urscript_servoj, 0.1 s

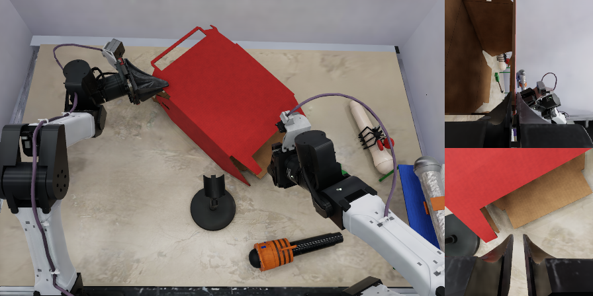R joints 25 76 43 -11 -3 9, 310 -135 97, 63 37 -68, 37 -92 -16, 15. L joints 0 132 79 51 64 -87, 509 139 150, 43 -90 -1, -4 -3 100, 2. Camera 13 10 862, 41 -3 -91, 0 -100 3
servoj([0.4356, 1.3202, 0.7569, -0.1865, -0.0592, 0.1645]) # right
rq_move(211) # right
servoj([-0.0046, 2.2999, 1.3870, 0.8829, 1.1240, -1.5122]) # left
rq_move(248) # left

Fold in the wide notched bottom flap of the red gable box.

servoj([0.4416, 1.3217, 0.7889, -0.1275, -0.1027, 0.1727]) # right
rq_move(213) # right
servoj([-0.0007, 2.3910, 1.4402, 0.9228, 1.0677, -1.5708]) # left
rq_move(255) # left
